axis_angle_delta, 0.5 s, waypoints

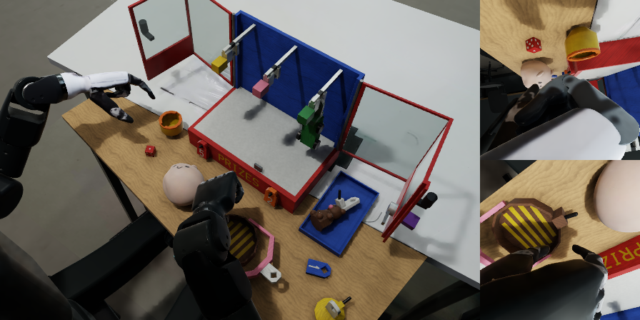R 404 -65 59, 19 -10 -98, 54 84 1, 32, tips -22 103 165, -24 155 181, -27 98 112, -47 103 114, -63 103 107. L 443 239 100, 12 -89 -43, 99 6 15, 65, tips 48 97 159, 49 182 162, 42 111 102, 62 113 95, 78 117 89. Camera 156 -340 821, 40 37 -84, 68 -74 0

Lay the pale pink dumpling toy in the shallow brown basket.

right position: 0.5 0.0 -3.8; rotation: 0.65 0.62 -0.45 0.1; gripper: 2.8; thumb: 0.0 0.0 0.0; index: 0.0 0.0 0.0; little: 0.0 0.0 0.0
left position: 0.0 0.0 0.0; rotation: 0.35 0.55 -0.76 0.1; gripper: 7.1; thumb: 0.0 0.1 0.0; index: 0.0 0.0 0.0
